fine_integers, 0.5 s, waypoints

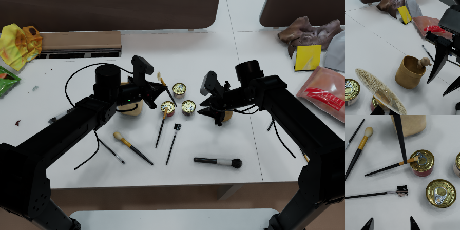R 369 -91 148, 10 76 -64, 92 -31 -23, 31. L 416 31 200, 40 -86 -31, -80 -49 33, 7. Camera -10 7 849, 45 0 -89, -1 -100 0
36852,-9056,14804,-19972,-12781,-7114,3076,41566,3141,19963,18942,-7776,10893,687

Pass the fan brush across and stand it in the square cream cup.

34380,-21458,11466,-23656,-11002,-5569,3218,44481,12360,26427,24097,-5206,13265,0
